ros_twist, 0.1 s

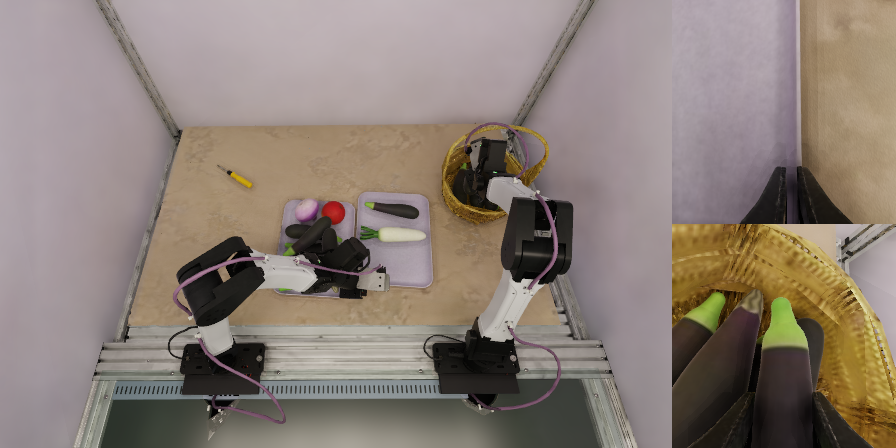R 500 -404 99, 66 -35 -67, 5 -86 50, 29. L 193 -58 21, 17 -59 -79, -96 7 -26, 9. Camera -158 18 954, 49 1 -87, 0 -100 -1

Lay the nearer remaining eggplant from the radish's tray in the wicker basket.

right_twist: {linear: {x: 0.003, y: 0.010, z: -0.006}, angular: {x: 0.00, y: 0.00, z: 0.00}}
right_gripper: {position: 0.048}
left_twist: {linear: {x: 0.000, y: 0.000, z: 0.000}, angular: {x: 0.00, y: 0.00, z: 0.00}}
left_gripper: {position: 0.003}
